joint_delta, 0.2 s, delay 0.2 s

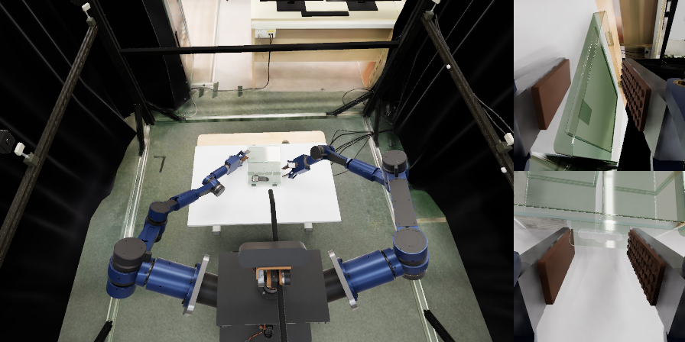R joints -17 68 -50 -52 -39 105, 598 -138 33, 14 55 -83, 99 -1 17, 40. L joints 32 90 -29 -82 -17 -95, 724 74 32, 70 -60 -39, 29 -26 92, 38. Camera -144 39 1370, 49 -1 -87, -3 -100 0

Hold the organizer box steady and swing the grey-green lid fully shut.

R500500500500499498460 L500518529546495531501
